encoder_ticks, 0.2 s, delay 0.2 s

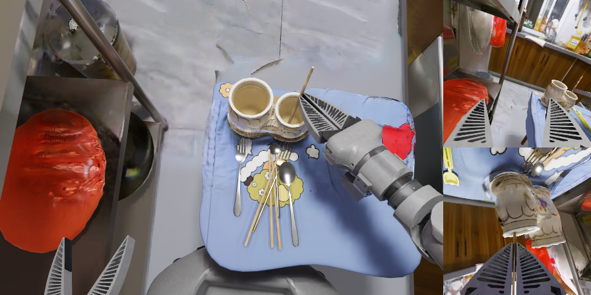R joints 37 -56 -140 -101 -85 -31 4, 637 -89 154, 72 59 -37, -55 81 21, 4. L joints 126 -17 -9 -163 -16 23 -14, 333 257 230, 92 -1 -38, 11 -95 30, 119. Camera 374 3 857, 22 9 -97, 9 -99 -7
2473,1414,450,893,1077,1695,2089,4,3485,1856,1943,188,1860,2312,1889,119

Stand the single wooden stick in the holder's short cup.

2469,1417,451,898,1076,1693,2085,0,3485,1856,1943,188,1860,2312,1889,119
